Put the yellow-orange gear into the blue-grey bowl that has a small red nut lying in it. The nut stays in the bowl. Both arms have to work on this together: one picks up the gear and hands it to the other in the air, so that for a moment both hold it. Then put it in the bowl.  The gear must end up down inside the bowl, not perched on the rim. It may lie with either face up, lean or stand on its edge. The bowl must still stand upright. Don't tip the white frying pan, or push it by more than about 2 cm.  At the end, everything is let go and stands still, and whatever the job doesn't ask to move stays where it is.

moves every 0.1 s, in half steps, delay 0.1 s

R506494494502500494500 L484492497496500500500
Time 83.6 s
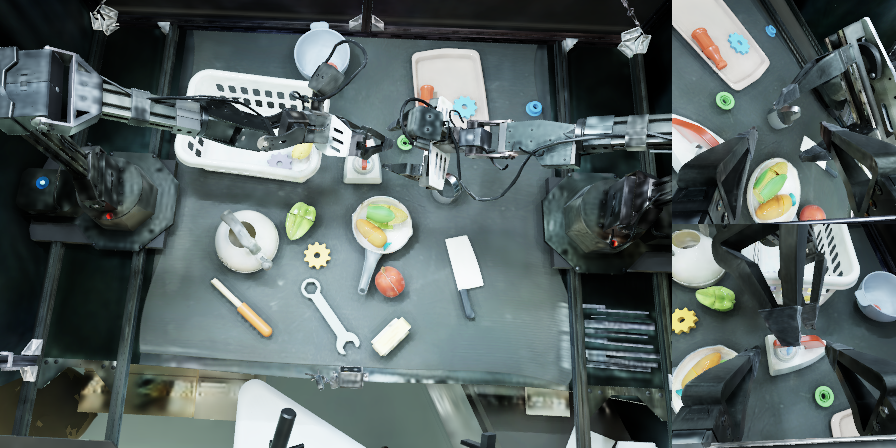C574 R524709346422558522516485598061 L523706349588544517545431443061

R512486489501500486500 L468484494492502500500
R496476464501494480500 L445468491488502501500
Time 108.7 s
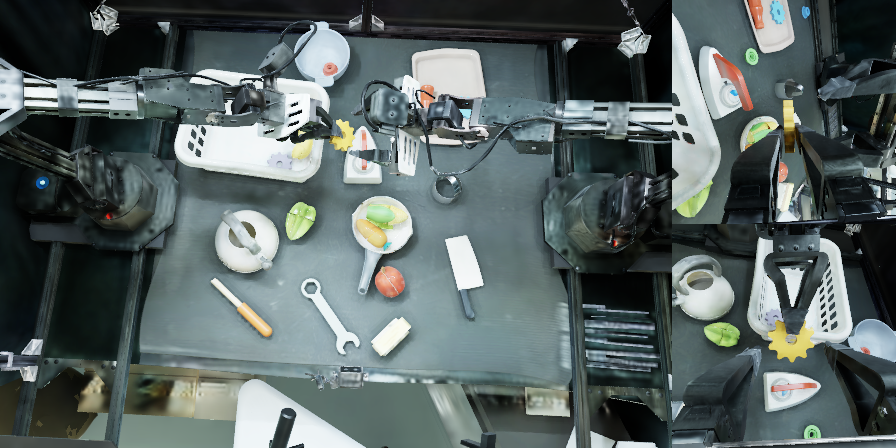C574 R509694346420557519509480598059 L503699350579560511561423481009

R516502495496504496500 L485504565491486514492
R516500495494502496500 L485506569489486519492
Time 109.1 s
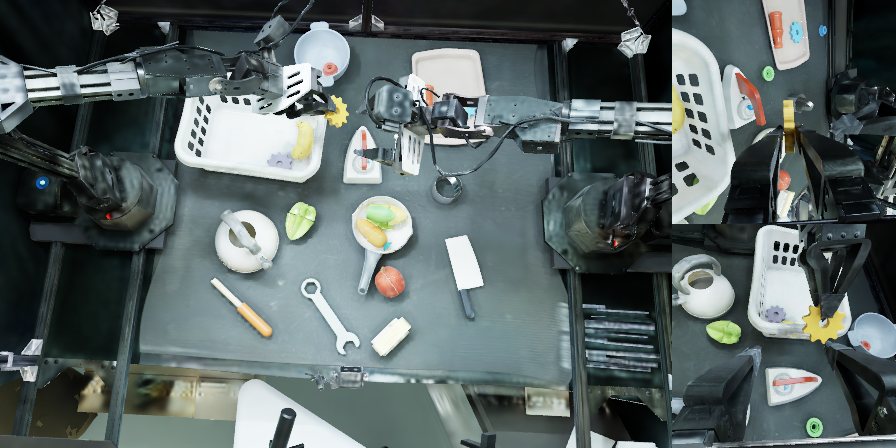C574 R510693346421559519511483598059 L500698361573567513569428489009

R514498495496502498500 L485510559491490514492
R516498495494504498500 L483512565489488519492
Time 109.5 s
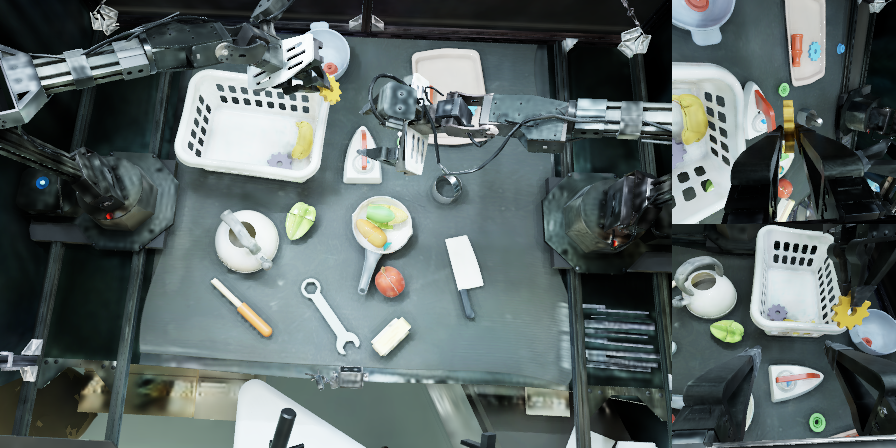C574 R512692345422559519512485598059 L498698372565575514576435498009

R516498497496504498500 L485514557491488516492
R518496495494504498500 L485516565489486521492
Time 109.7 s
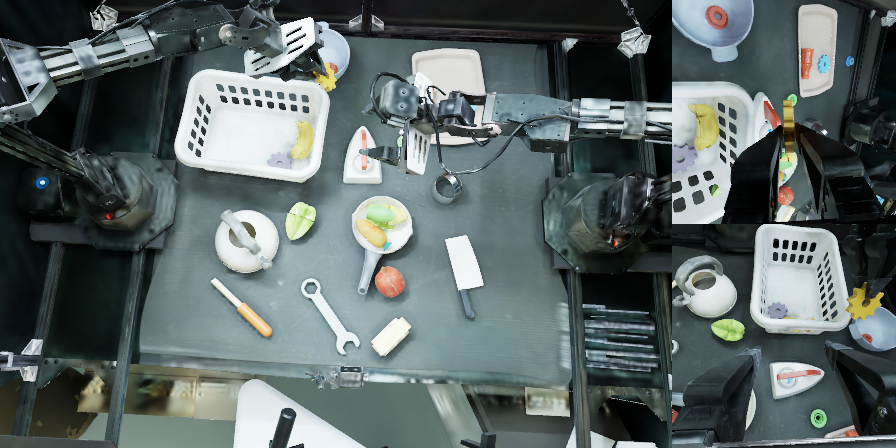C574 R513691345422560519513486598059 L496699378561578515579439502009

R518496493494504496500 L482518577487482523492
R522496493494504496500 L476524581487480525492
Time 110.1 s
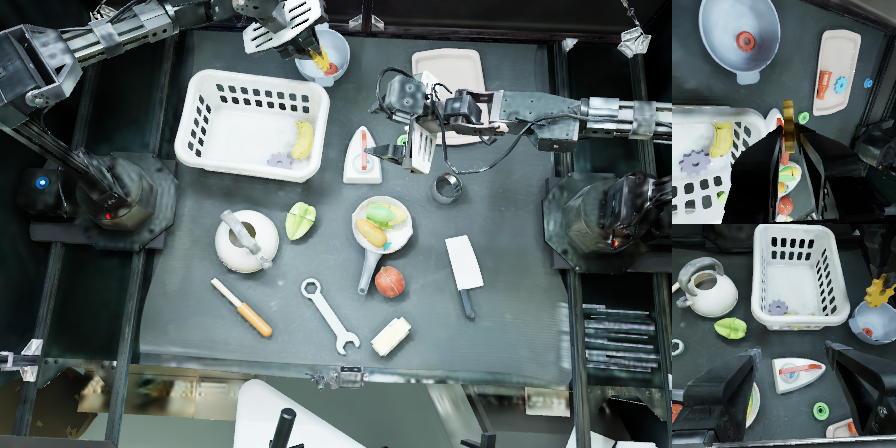C574 R515690345423561519516489598059 L494701390548586515586450513009

R522492495494504496500 L481532563487482525492
R524488495492506498500 L479540567485480529492
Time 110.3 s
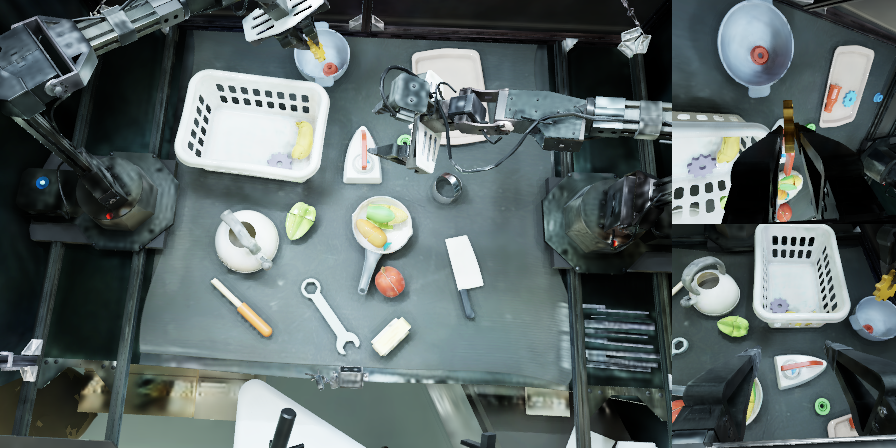C574 R517689344424562518516491598059 L492703396542590514588456519009

R520494495494504498500 L482532551489484523492
R522492495494504496500 L482540541489482521492
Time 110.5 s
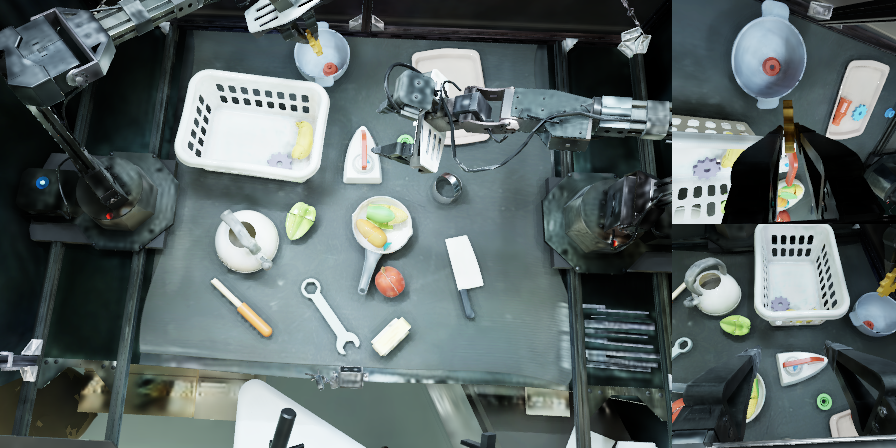C574 R518687344424562518518493598059 L491706401533593512590465524009

R524496495492504496500 L486544535489482521492
R522496495494504496500 L488544533489484521492
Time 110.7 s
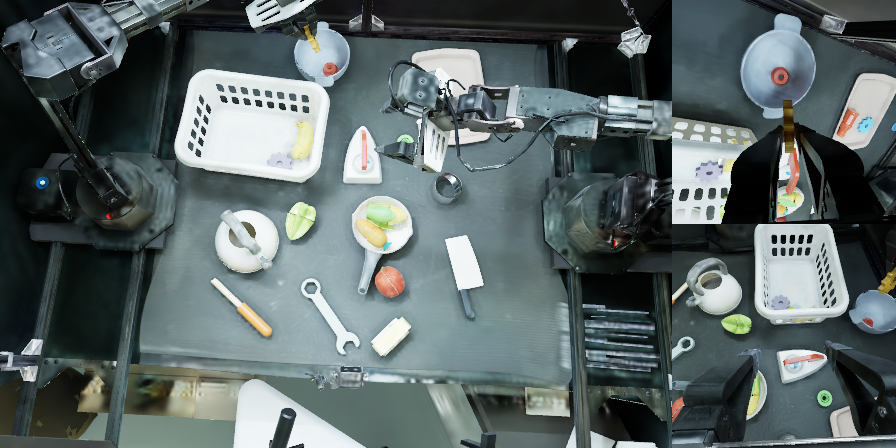C574 R520686343424563518519494598059 L490709404527596511591470529009

R518496497494504498500 L487540525491486518492
R518500497496504496500 L491534514493488514492
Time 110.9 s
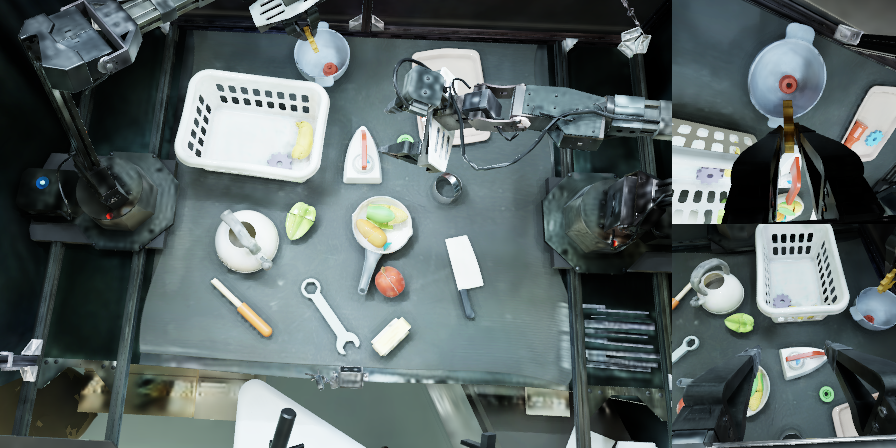C574 R521685343425563518519496598059 L490713406521597509591477534009

R516500499496504496500 L492530508495488512492
R514502499 L492526506494490510492
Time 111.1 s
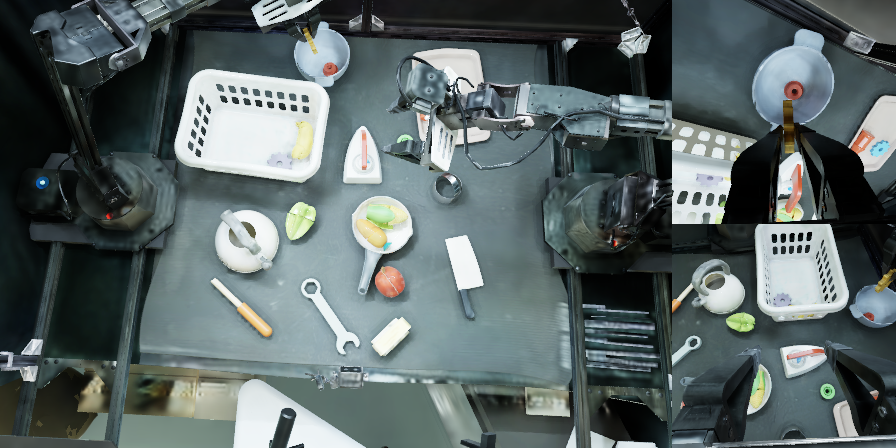C574 R522684343425564518521497598059 L489716407517598508591481537009

R510502500 L492520506494492508492
R510502500 L494518504496494508492
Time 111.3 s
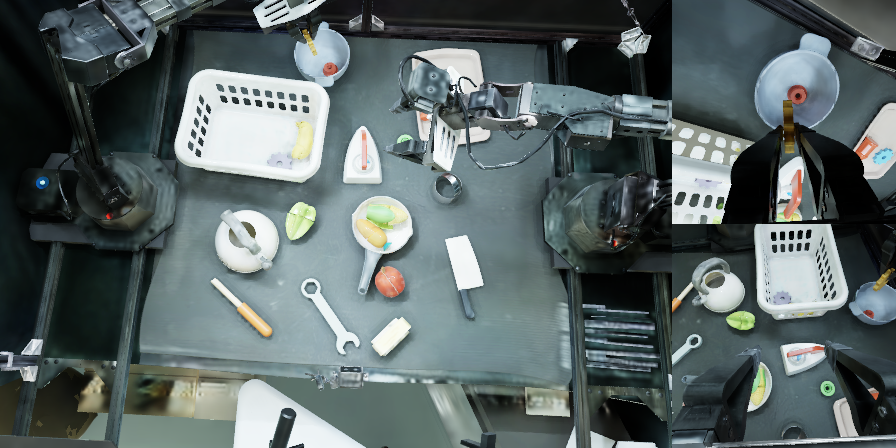C574 R523684342425564518521497598059 L489718408514599507591484539009

R510500500496502498500 L494518504496494508492
R510502500 L494518504496492508492
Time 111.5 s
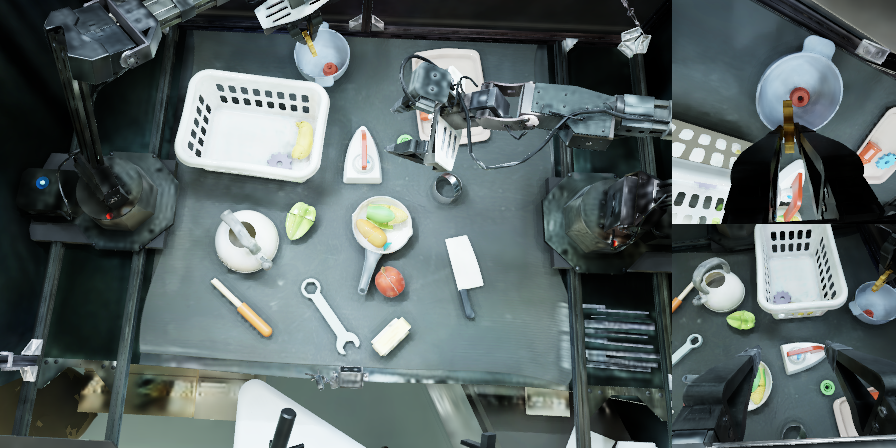C574 R523683342425564518521498598059 L489720408512599506591487540009

R508502502 L496514502496492506492
R506504504 L496508500498496504492
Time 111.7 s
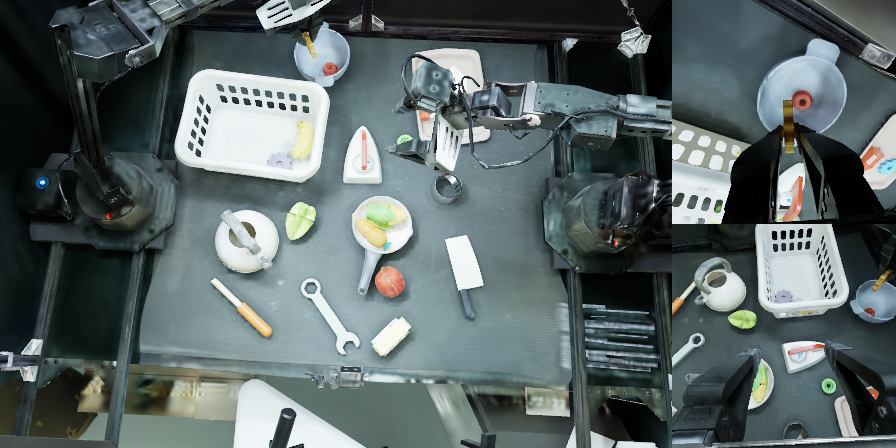C574 R524683342426565517521499598059 L488721409510599506590489542009

R504506502 L496504500
R504504502
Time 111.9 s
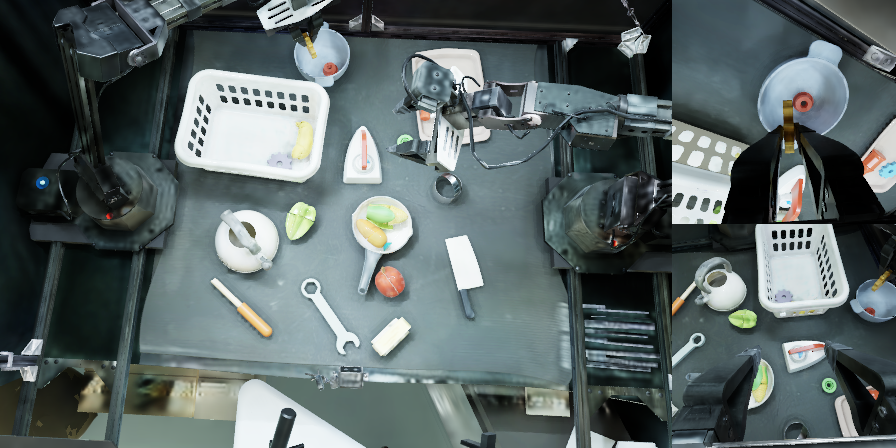C574 R524683342426565517521499598059 L488722409509599505590490542009

R504504504
R504504504
R504506502
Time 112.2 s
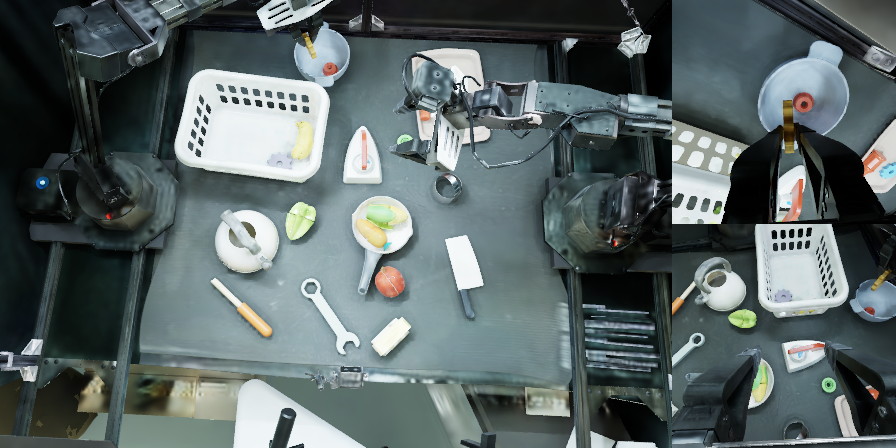C574 R524683342426565517521499598059 L488722409509599505590490542009

R502504500
hold
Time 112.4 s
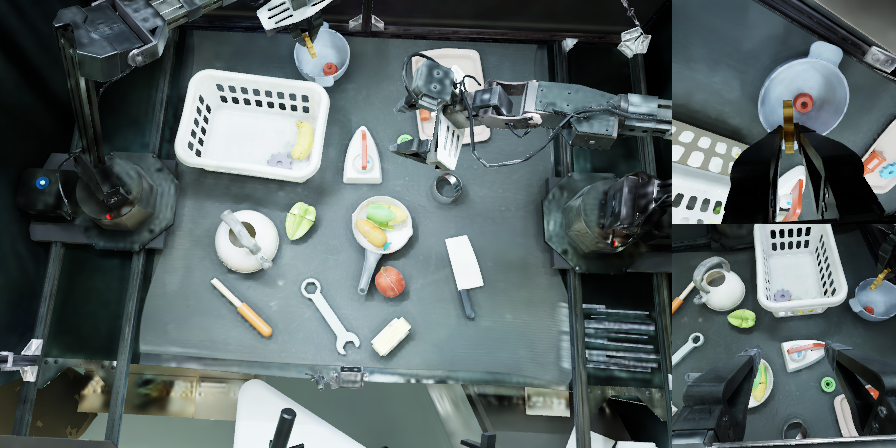C574 R524683342426565517522499598059 L488722409509599505590490542009

hold
hold
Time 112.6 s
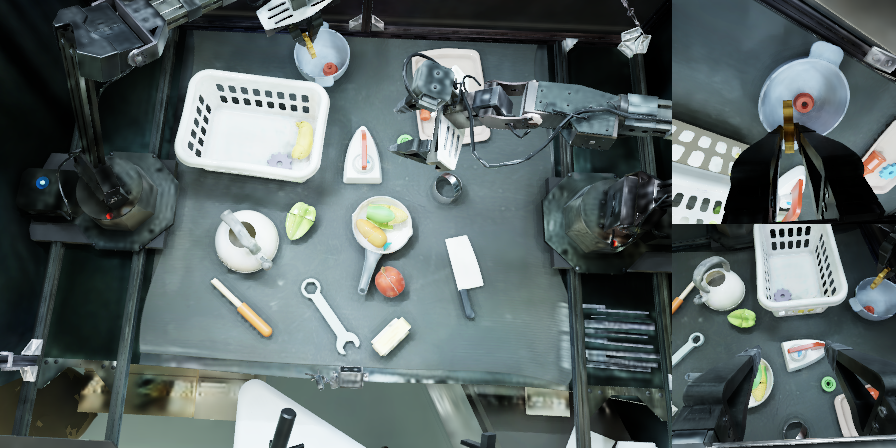C574 R524683342426565517522499598059 L488722409509599505590490543009

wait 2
L502504500
L504512500
L506512500
L506514500
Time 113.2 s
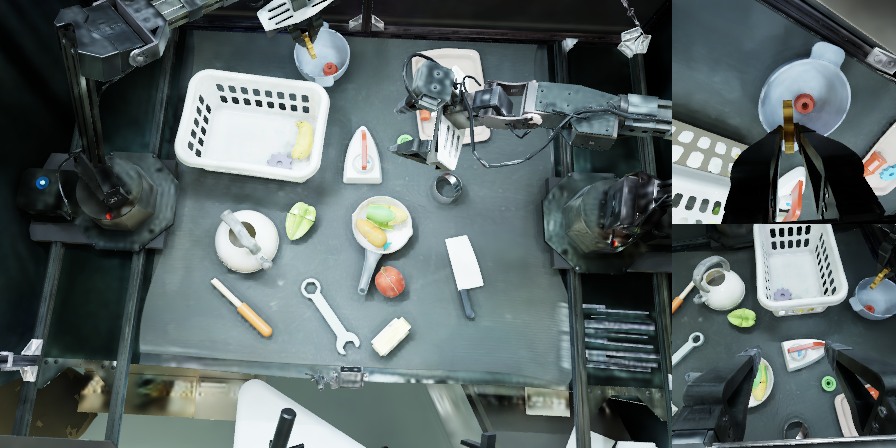C574 R524684342426565517522499598059 L488723409508600505590490543009

L506516500
L506516500
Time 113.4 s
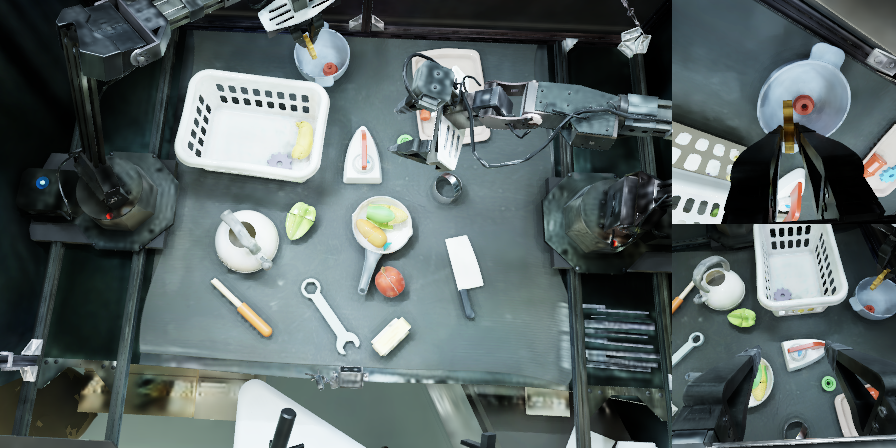C574 R524684342426565517522499598059 L489724409508600505590490543009

L504516498
L504518496
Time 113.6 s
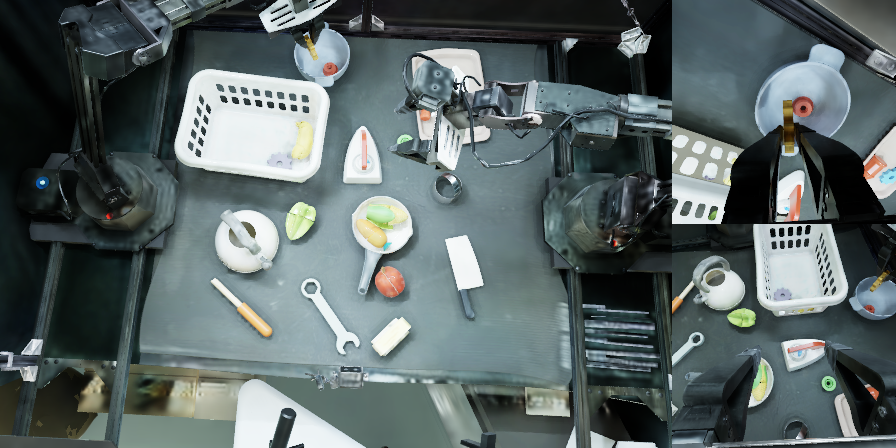C574 R524684342426565517522499598059 L489725410509599505590490543009

L506516496
L504518496
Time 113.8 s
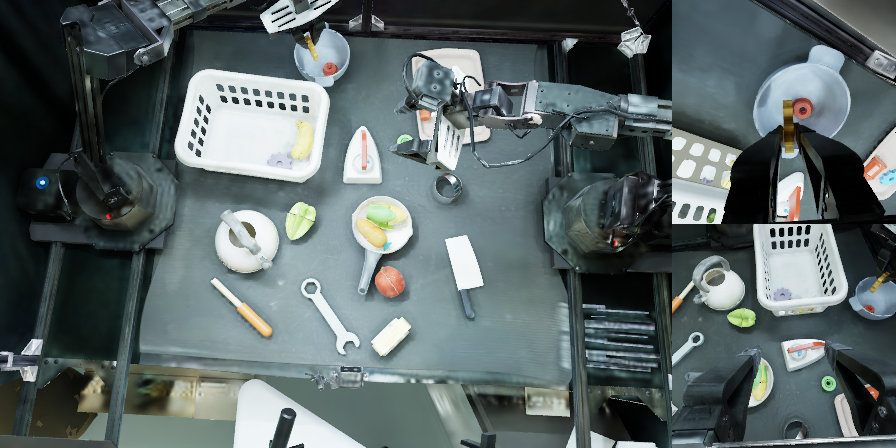C574 R524684342426565517522499598059 L489726410509599506589490544009

L502520496
L504520494
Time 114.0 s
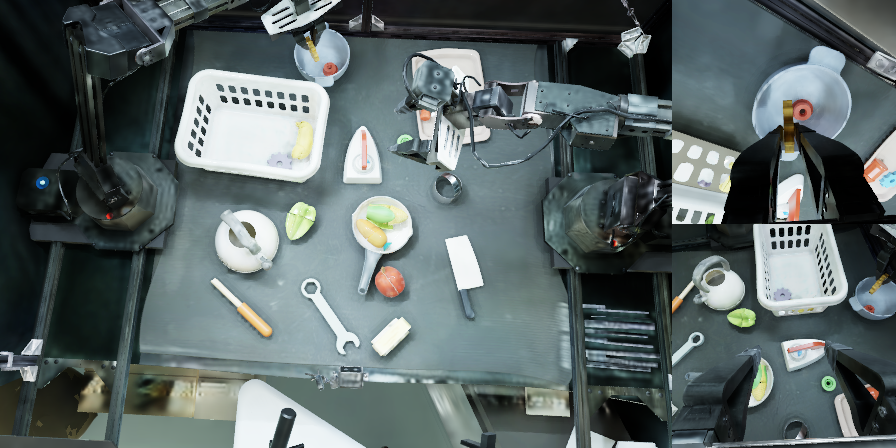C574 R524684342426565517522499598059 L489727410509599506589490544009

L504520494498504500492
L504520494
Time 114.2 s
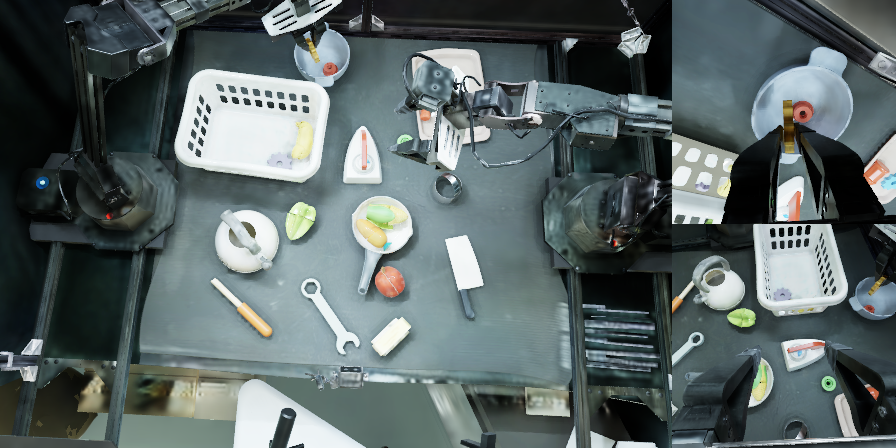C574 R524684342426565517522499598059 L490728410509599506589490544009

L502520492
L502518494
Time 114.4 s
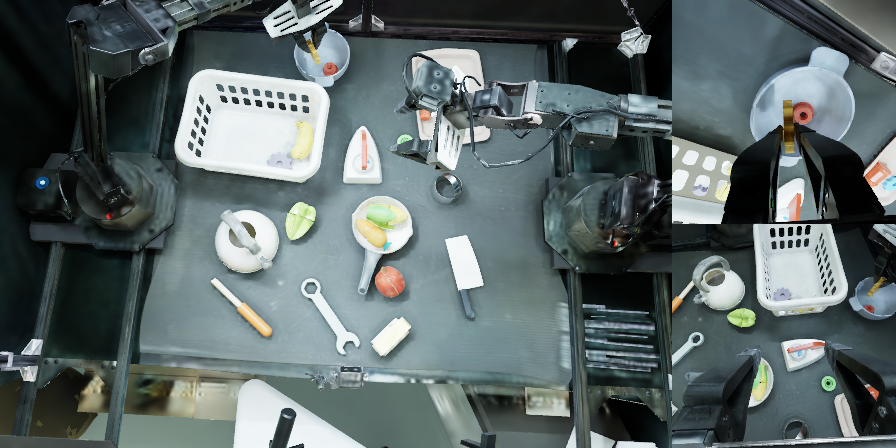C574 R524684342426565517522499598059 L490730410509599505589490543009

L502520494
L502518494
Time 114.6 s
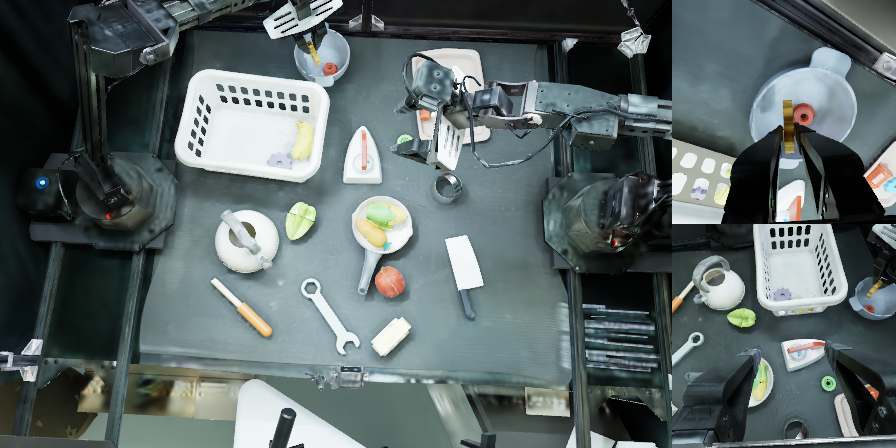C574 R524684342426565517522499598059 L490731410509599505589490543009

L500518494
L500520494
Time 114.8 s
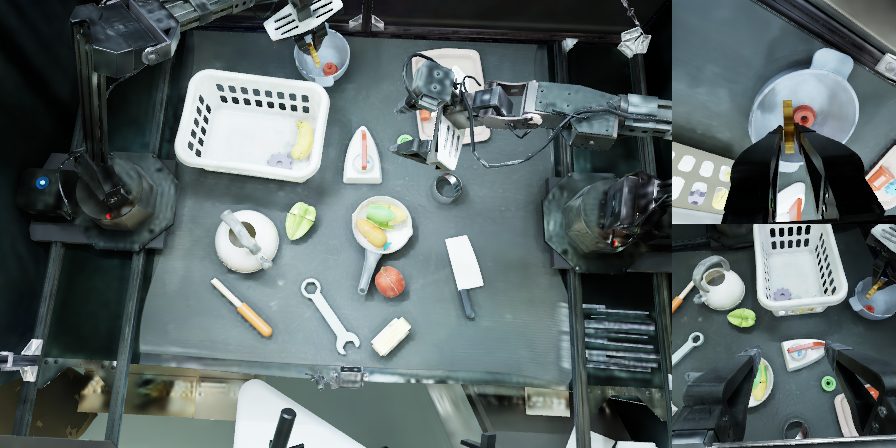C574 R524684342426565517522499598059 L490732410509599505589490543009

L502520494
L502520494
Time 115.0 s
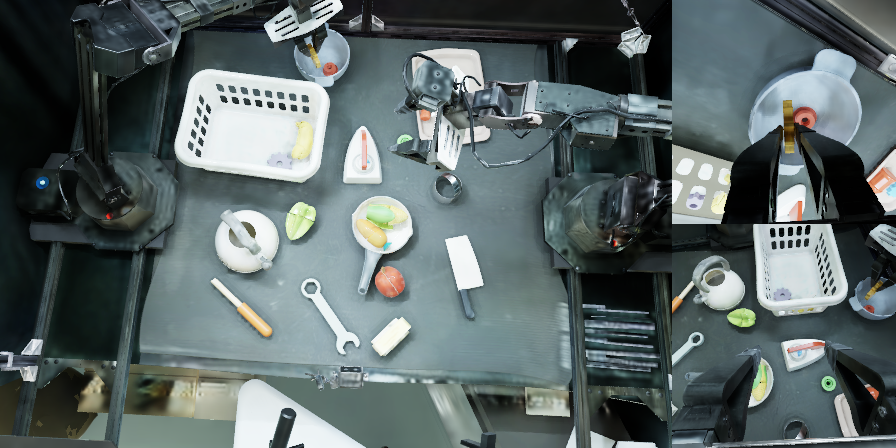C574 R524684342426565517522499598059 L490733410509599505589490543009

L502520494
L502518494
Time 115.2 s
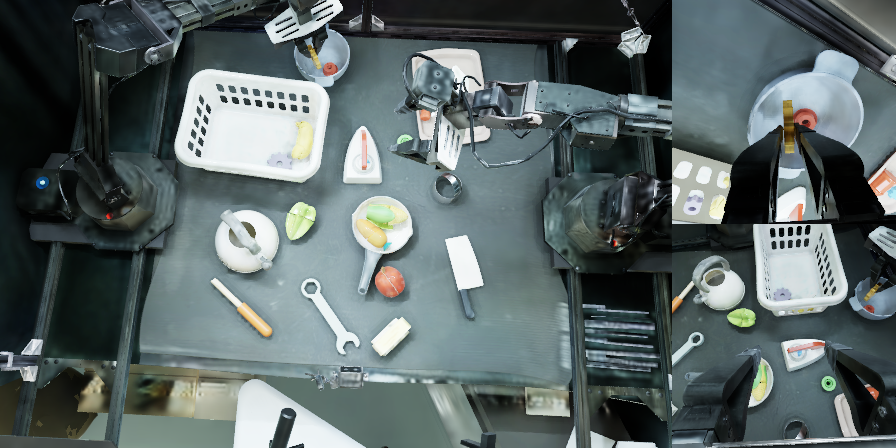C574 R524684342426565517522499598059 L490734410509599505589490543009

L500518494
L500520492
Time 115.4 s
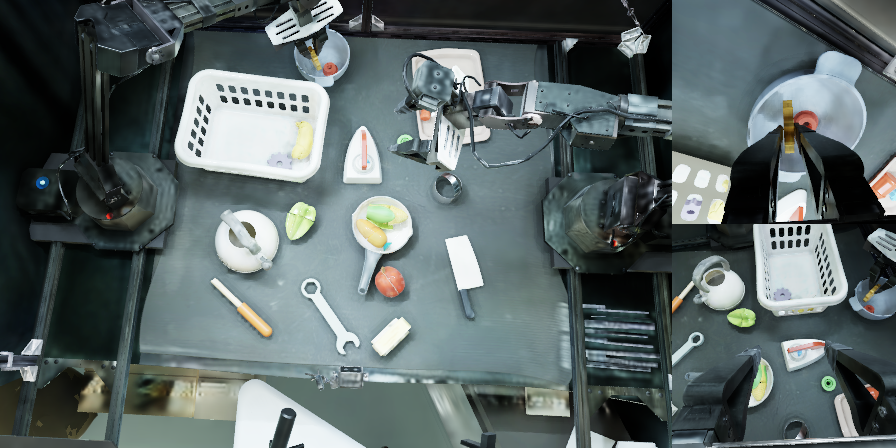C574 R524684342426565517522499598059 L490736410509599505589490543009

L500518492
L502518494
